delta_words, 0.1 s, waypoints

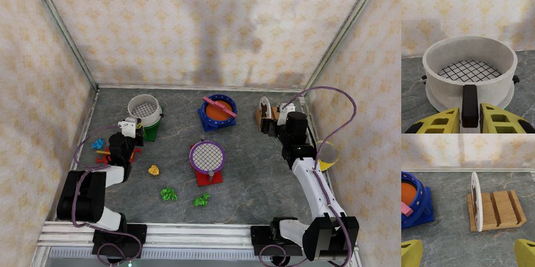R 310 763 503, -1 52 85, 100 0 1, 72. L -257 857 534, 13 24 96, 99 0 -14, 14. Camera 995, 2 87 50, 100 -2 0

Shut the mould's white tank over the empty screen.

R right 1 away 1 ccw 1 open 1 L down 25 near 9 tipnear 1 close 5
